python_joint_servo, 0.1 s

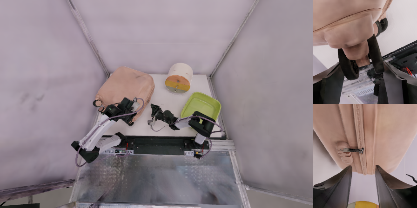R joints 59 99 33 58 0 -90, 270 66 140, 52 84 -14, 7 12 99, 32. L joints -35 55 64 -76 -13 8, 158 248 194, 44 -3 -90, -59 -76 -26, 53. Camera -165 19 969, 49 1 -87, 2 -100 0
right.servo_j([1.024, 1.733, 0.578, 1.015, 0.002, -1.570])
right.gripper.move(0.032)
left.servo_j([-0.604, 0.966, 1.121, -1.330, -0.223, 0.147])
left.gripper.move(0.053)

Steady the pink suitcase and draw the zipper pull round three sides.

right.servo_j([0.979, 1.793, 0.643, 0.979, -0.067, -1.582])
left.servo_j([-0.642, 0.960, 1.105, -1.342, -0.271, -0.024])
left.gripper.move(0.009)
